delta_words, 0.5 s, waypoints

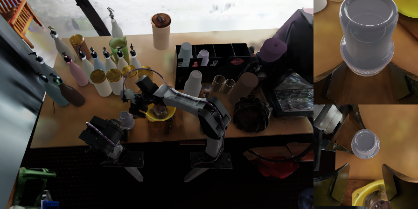R -132 841 416, -76 64 -8, -8 2 100, 67. L -206 966 379, 46 27 85, 88 -1 -47, 87. Camera 986, -1 88 48, 100 2 0

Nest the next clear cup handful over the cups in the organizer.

R left 6 up 9 near 4 tipaway 1 ccw 2 tipleft 1 open 1 L right 0 tipaway 0 open 1
